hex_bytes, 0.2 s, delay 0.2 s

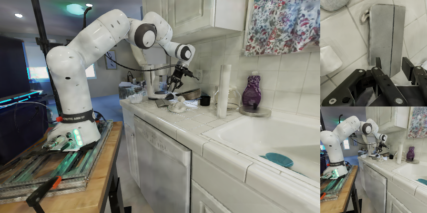R 70 182 1074, -47 88 -8, -87 -47 -13, 40. Camera 289, -1 28 96, 100 5 0

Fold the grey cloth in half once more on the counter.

done
